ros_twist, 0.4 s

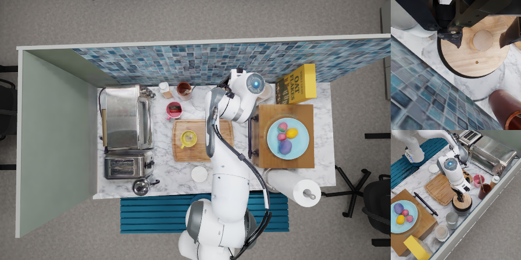R 730 -116 206, 16 14 -98, -65 76 0, 62. Camera 509 24 1061, 4 2 -100, -3 -100 -2

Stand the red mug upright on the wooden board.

twist: {linear: {x: -0.025, y: 0.002, z: 0.120}, angular: {x: -0.02, y: 0.00, z: 0.04}}
gripper: {position: 0.062}
